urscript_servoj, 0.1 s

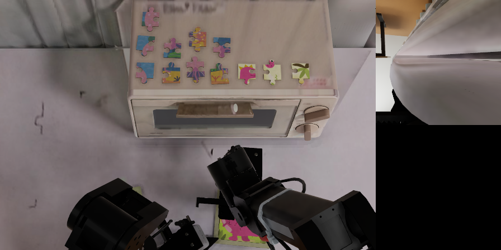R joints 27 111 50 -11 10 32, 326 -110 38, 32 -3 -95, 11 99 0, 20. L joints -39 149 31 94 25 14, 262 -49 12, 40 -84 -37, 90 43 1, 0. Camera 7 3 1112, 41 -1 -91, -3 -100 0
servoj([0.4674, 1.9312, 0.8663, -0.1966, 0.1754, 0.5616]) # right
rq_move(195) # right
servoj([-0.6790, 2.6080, 0.5431, 1.6482, 0.4418, 0.2467]) # left
rq_move(255) # left

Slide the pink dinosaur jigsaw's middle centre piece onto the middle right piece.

servoj([0.4680, 1.9575, 0.8447, -0.1519, 0.1908, 0.5703]) # right
rq_move(194) # right
servoj([-0.6777, 2.6122, 0.5417, 1.6302, 0.4327, 0.2459]) # left
